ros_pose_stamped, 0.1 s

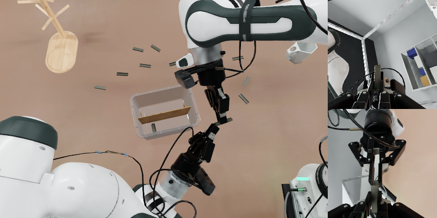R 158 -142 298, -75 -27 -61, 58 17 -79, 14. L 131 -118 282, 71 -57 41, 61 22 -76, 13. Camera -93 20 1037, 36 1 -93, -1 -100 -1
right_pose: {position: {x: 0.1584, y: -0.1424, z: 0.2979}, orientation: {x: -0.528, y: -0.725, z: 0.366, w: 0.248}}
right_gripper: {position: 0.0144}
left_pose: {position: {x: 0.1313, y: -0.1180, z: 0.2818}, orientation: {x: -0.084, y: 0.535, z: -0.619, w: 0.569}}
left_gripper: {position: 0.0133}

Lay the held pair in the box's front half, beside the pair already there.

right_pose: {position: {x: 0.1564, y: -0.1448, z: 0.2999}, orientation: {x: -0.529, y: -0.727, z: 0.365, w: 0.243}}
right_gripper: {position: 0.0000}
left_pose: {position: {x: 0.1307, y: -0.1192, z: 0.2844}, orientation: {x: -0.084, y: 0.533, z: -0.619, w: 0.570}}
left_gripper: {position: 0.0002}
